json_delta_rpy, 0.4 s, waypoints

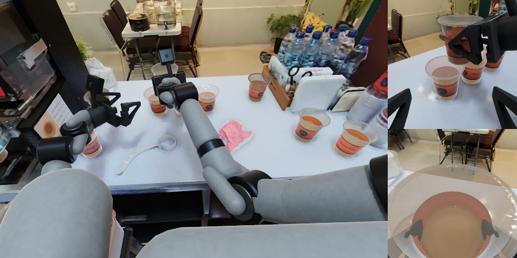R 684 154 152, 89 29 -35, 31 -95 -1, 65. L 560 268 161, 81 -56 -15, -57 -82 0, 89. Base. Camera 65 60 530, 70 0 -72, -2 -100 -2

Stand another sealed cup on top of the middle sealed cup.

{"right": {"position": {"x": 0.4, "y": -0.3, "z": 0.4}, "rotation": {"roll": -0.1, "pitch": 0.0, "yaw": -0.1}, "grip": 0.95}, "left": {"position": {"x": 0.2, "y": 0.0, "z": 0.0}}, "base": {"forward": -0.1, "left": 0.0, "turn_left": 0.0}}
